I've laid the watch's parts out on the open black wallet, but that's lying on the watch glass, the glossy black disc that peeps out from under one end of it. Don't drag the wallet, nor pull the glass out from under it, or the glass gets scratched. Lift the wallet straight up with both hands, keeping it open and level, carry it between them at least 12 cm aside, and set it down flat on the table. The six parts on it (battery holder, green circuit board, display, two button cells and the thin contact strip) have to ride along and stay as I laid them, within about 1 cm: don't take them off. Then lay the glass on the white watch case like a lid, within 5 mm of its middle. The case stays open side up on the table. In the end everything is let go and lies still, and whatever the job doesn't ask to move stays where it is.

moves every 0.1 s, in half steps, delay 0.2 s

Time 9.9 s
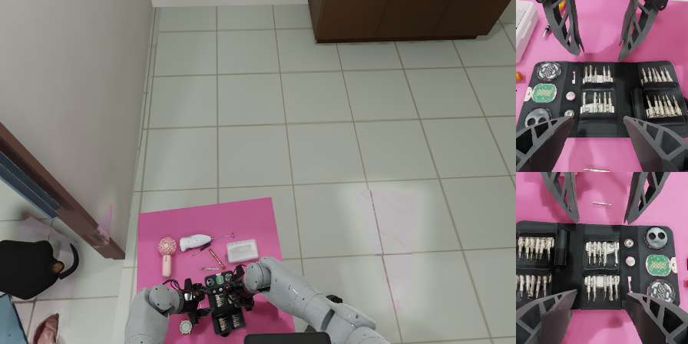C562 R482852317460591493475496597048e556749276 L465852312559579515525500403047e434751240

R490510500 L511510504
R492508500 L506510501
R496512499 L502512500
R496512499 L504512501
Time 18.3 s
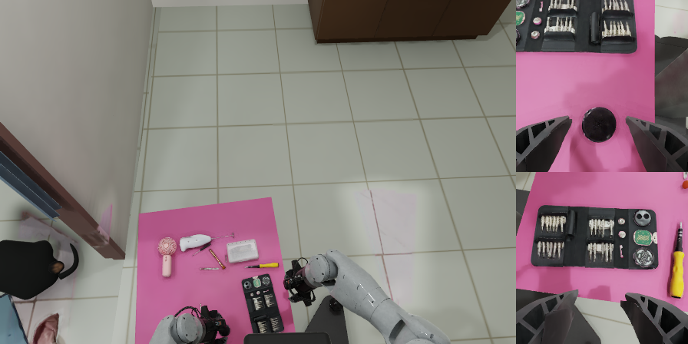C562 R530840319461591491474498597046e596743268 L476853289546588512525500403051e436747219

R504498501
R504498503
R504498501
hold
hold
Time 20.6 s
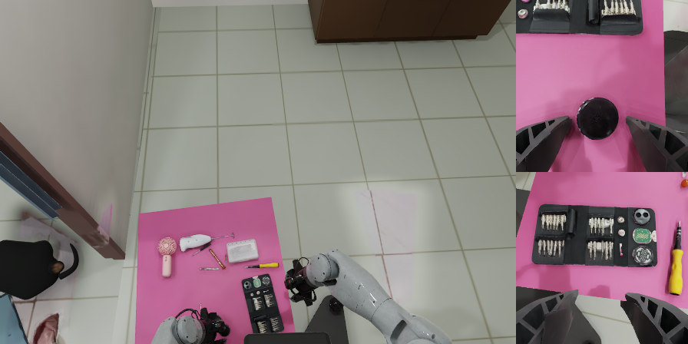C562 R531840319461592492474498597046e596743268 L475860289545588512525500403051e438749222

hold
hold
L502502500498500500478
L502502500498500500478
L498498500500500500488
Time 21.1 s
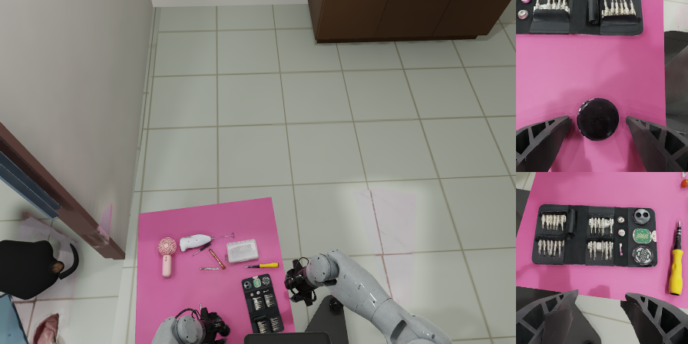C562 R531840319461592492474498597046e596743268 L475860289546588512525500403047e438749222

L498498498500500500494
L498498498500500500494
L498498500500500500494
L498498502500500500504
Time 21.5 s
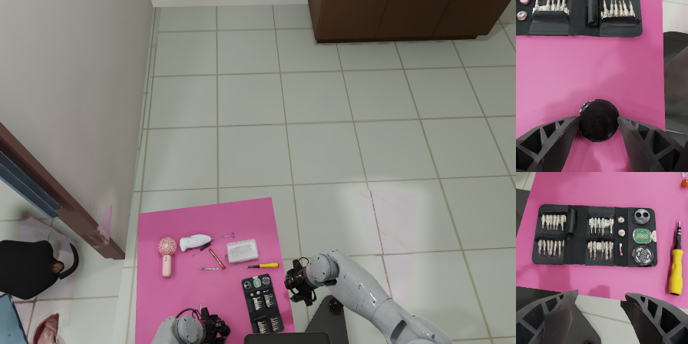C562 R531840319461592492474498597046e596743268 L475860289546588512525500403036e438749222

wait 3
L500500500500500500517
L500500500500500500517
L500500500500500500510
hold
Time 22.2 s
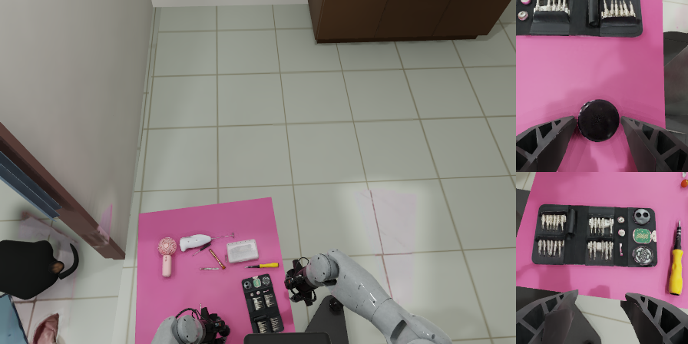C562 R531840319461592492474498597046e596743268 L475860289546588512525500403046e438749222

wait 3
L500494500
L500488500
L500492498
hold
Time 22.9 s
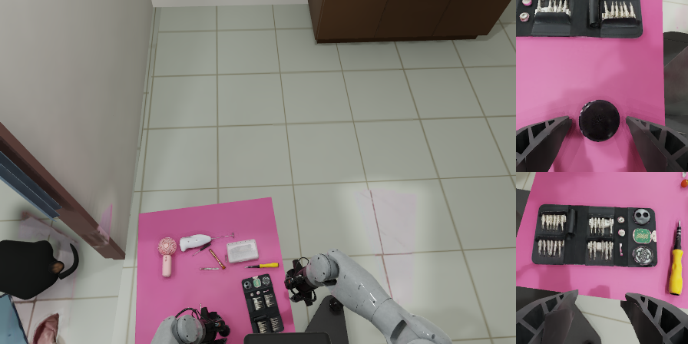C562 R531840319461592492474498597046e596743268 L475859289546588512525500403052e437749222

hold
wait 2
L500504500
L500508500
L500508498
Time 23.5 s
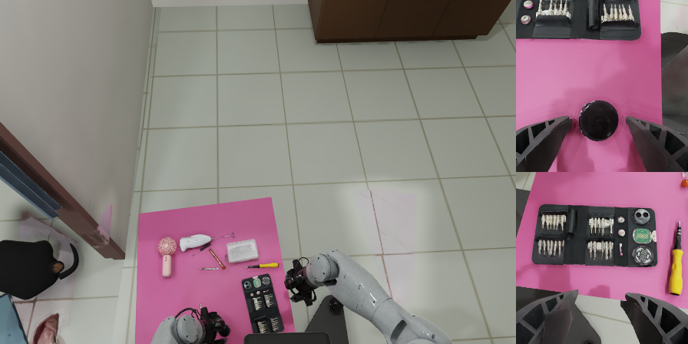C562 R531840319461592492474498597046e596743268 L475859289546588512525500403052e437749221

L502506500
L504504501
L504504503
L504504503
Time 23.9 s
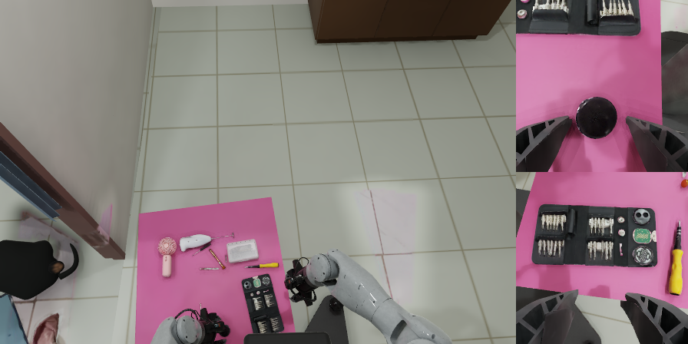C562 R531840319461592492474498597046e596743268 L474860288546588511525499403052e437749222

hold
hold
hold
hold
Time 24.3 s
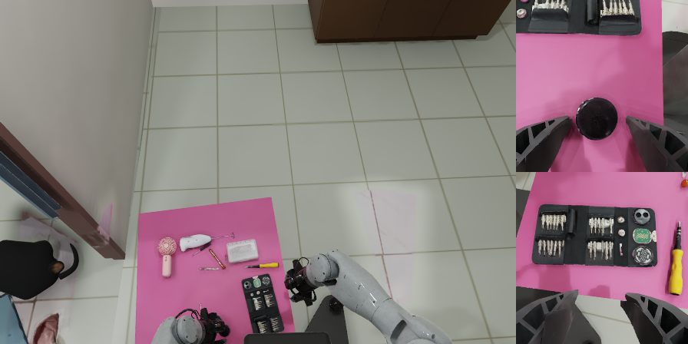C562 R531840319461592492474498597046e596743268 L475860288546588512525500403052e438749222

hold
hold
L500502500
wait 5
L498502498500500502478
L498502498500500502478
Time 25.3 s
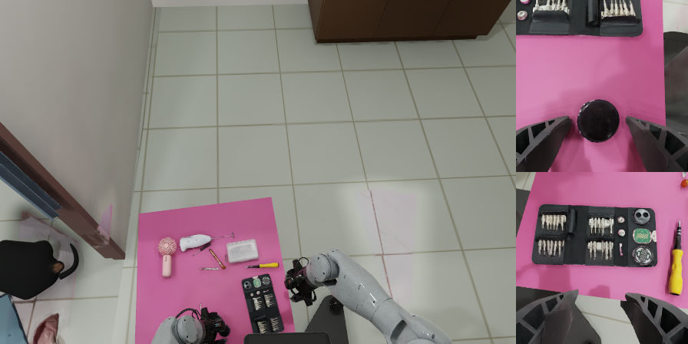C562 R531840319461592491474498597046e596743268 L475860289546588512525500403052e438749222

L498502500500500500488
L498500500500500500494
L498500498500500500494
L498500500500500500494
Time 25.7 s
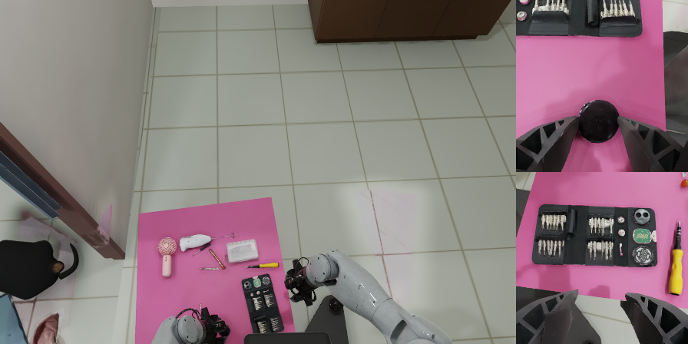C562 R531840319461592491474498597046e596743268 L475860289546588512525500403036e438749222

L498500500500500500504
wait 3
L500486498500500500490
L500472500
L482452509
L463440515
L445462520
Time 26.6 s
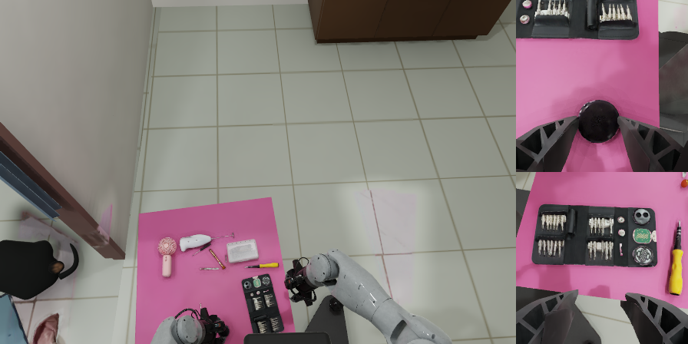C562 R531840319461592491474498597046e596743268 L474857288546588511525500403036e436748221

L447484521
L452496515
L471496513
L478502510
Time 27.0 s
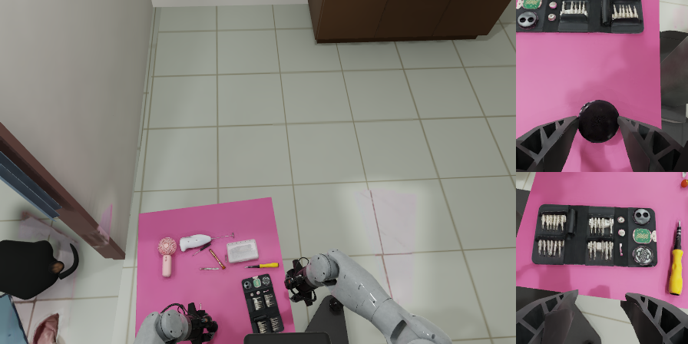C562 R531840319461592491474498597046e596743268 L464851291546588512525500403036e431745220

L480504510
L478504510
L482502509
L486502508
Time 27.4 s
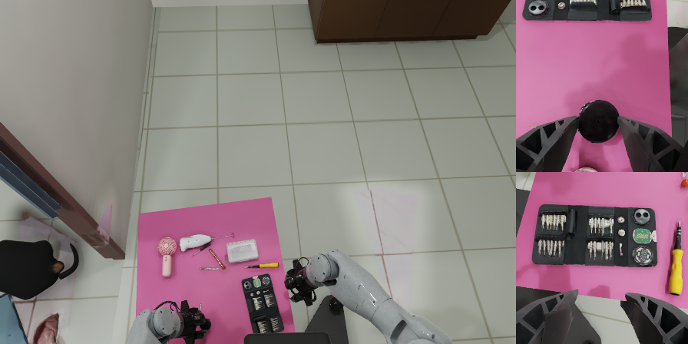C562 R531840319461592491474498597046e596743268 L459851293545588512525500403036e429745222

L488502508
L491502506
L491500506
L493500505
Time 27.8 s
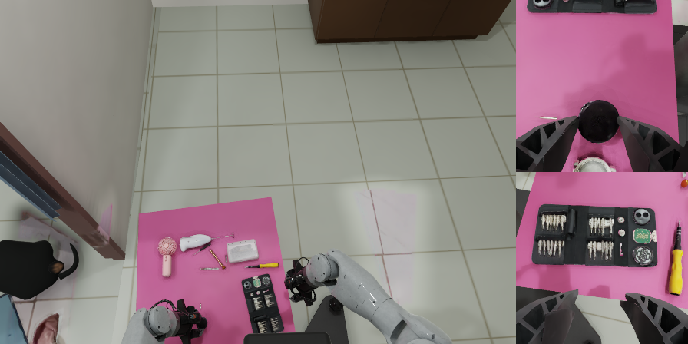C562 R531840319461592491474498597046e596743268 L456852294545588512525500403036e428745223

L493500505
L495500505
L499498506
L501498504
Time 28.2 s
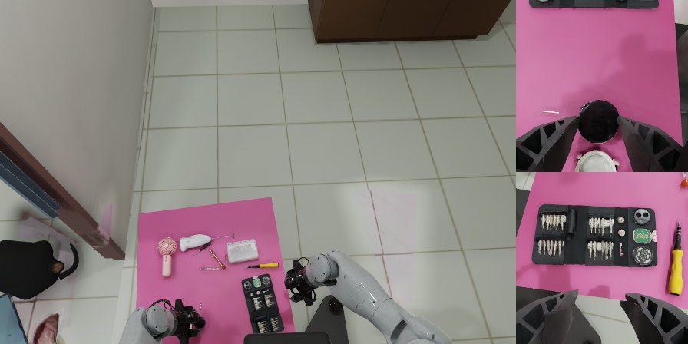C562 R531840319461592491474498597046e596743268 L454853294545588512525500403036e428745224

L502498502
L504498503
L504498503
L502498502
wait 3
L479504494
L459508490
L457512490
L467510492
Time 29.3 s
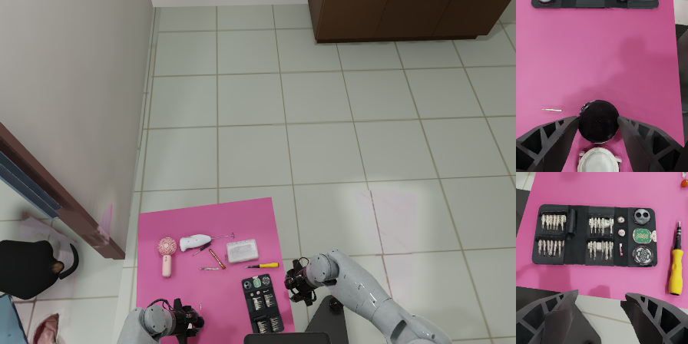C562 R531840319461592491474498597046e596743268 L452853294546588512524500403036e427745225

L471508492
L471508494
L476506498
L480504496
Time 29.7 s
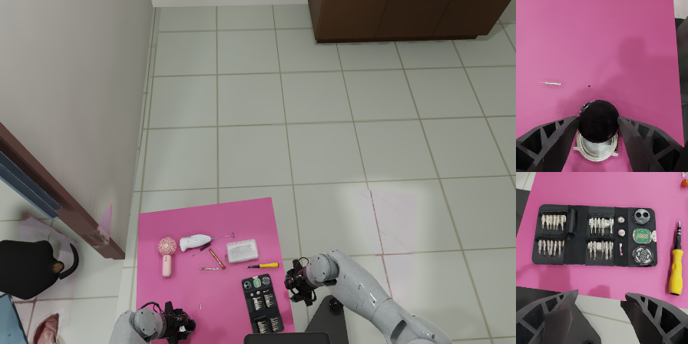C562 R531840319461592491474498597046e596743268 L445855292546588511524500403036e425744226

L484504497
L490502498
L494506501
L496510501
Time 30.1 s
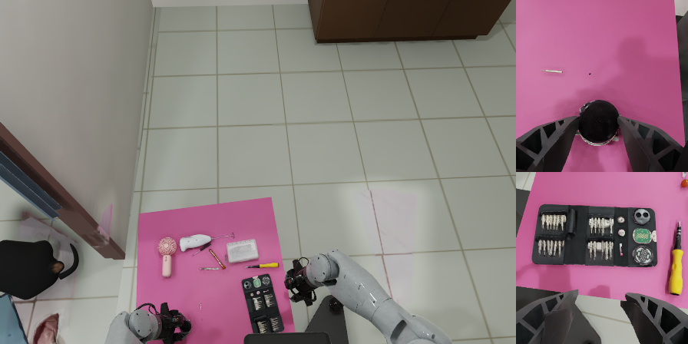C562 R531840319461592491474498597046e596743268 L442855291546588511524500403036e425744226

L498512500
L502510498
L502506498
L500506498
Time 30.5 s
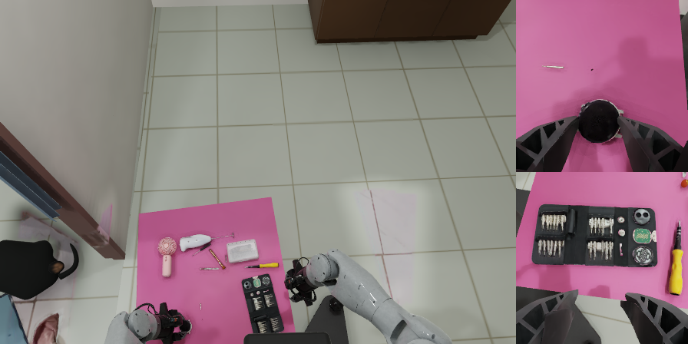C562 R531840319461592491474498597046e596743268 L441857292546588512525500403036e425744227

L500506498
L500504498
hold
hold
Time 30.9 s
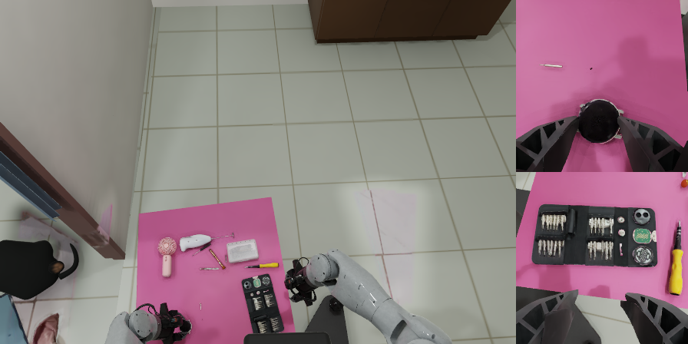C562 R531840319461592491474498597046e596743268 L441857292546588512525500403036e425745228

L500502498500500500514
L500502498500500500513
L500500500500500500509
hold
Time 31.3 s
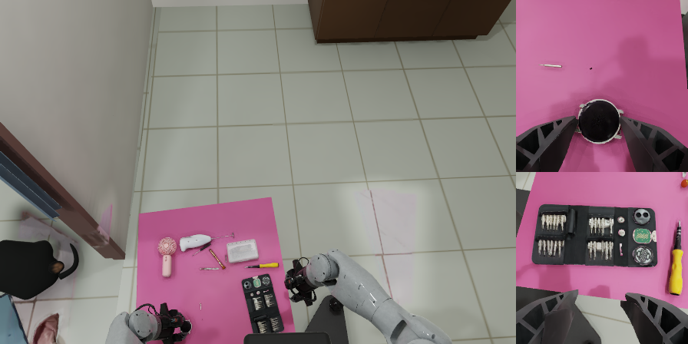C562 R531840319461592491474498597046e596743268 L441858291546588512525500403043e425745228

hold
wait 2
L498484500
L498468500
L487446495
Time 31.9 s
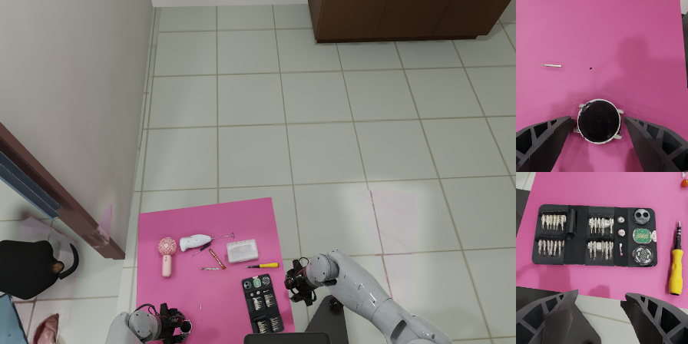C562 R531840319461592491474498597046e596743268 L442857292546588512525500403048e425744227

L481432494
L469428492
L467430492
L477460494
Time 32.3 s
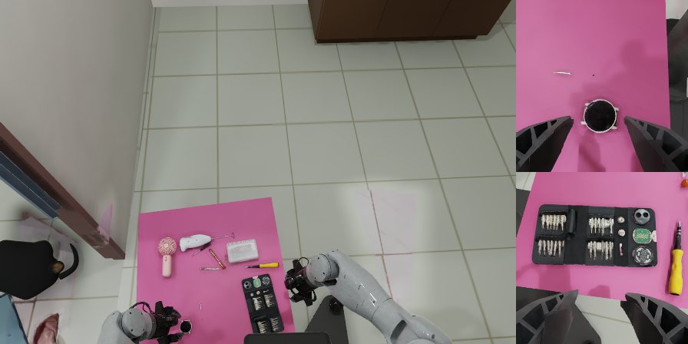C562 R531840319461592491474498597046e596743268 L439846291546588512525500403048e421740222

L493488497
L501500496
hold
hold
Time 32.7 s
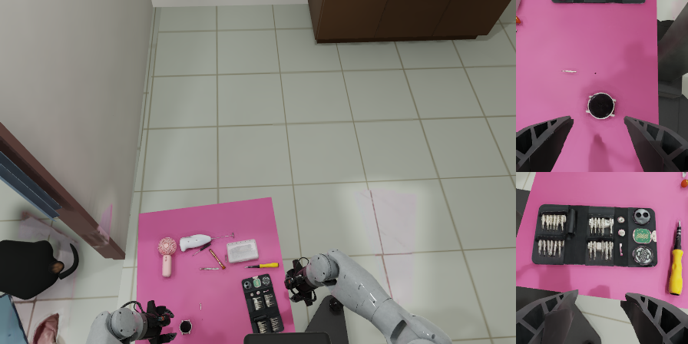C562 R531840319461592491474498597046e596743268 L435839290546588512525500403048e417736218

hold
hold
hold
hold
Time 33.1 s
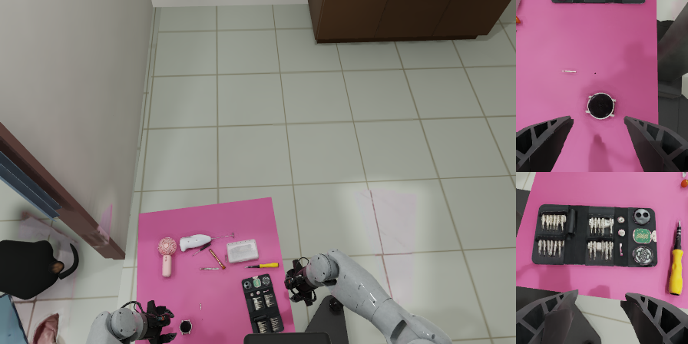C562 R531840319461592491474498597046e596743268 L435839290546588512525500403048e417736218

hold
hold
hold
hold
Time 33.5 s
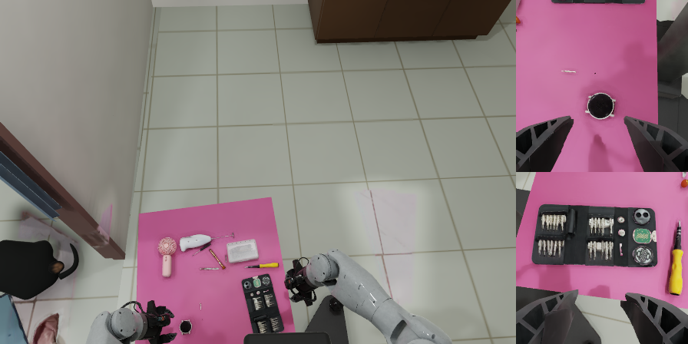C562 R531840319461592491474498597046e596743268 L435839290546588512525500403048e417736218

hold
hold
hold
hold
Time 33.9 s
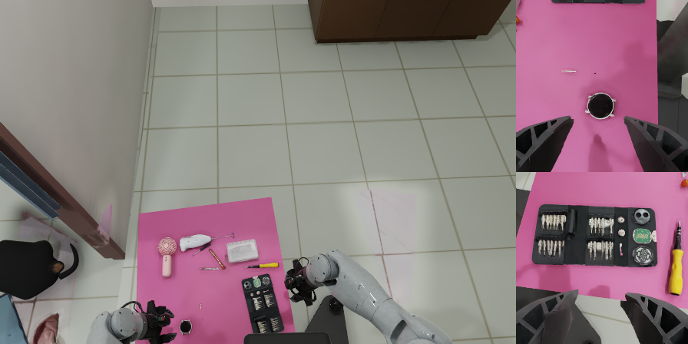C562 R531840319461592491474498597046e596743268 L435839290546588512525500403048e417736218

done
